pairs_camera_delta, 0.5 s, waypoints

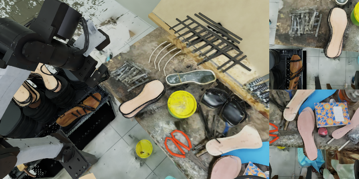R 289 283 354, 35 6 94, 72 62 -31, 98. L -120 -70 521, 35 6 94, 72 62 -31, 98. Camera 766, -1 -42 -91

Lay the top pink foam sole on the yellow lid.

R: position x=-15 y=+41 z=+57 rotation rx=-4.4 ry=-3.6 rz=-1.6 grip=-36 | L: position x=+21 y=+9 z=+61 grip=-77
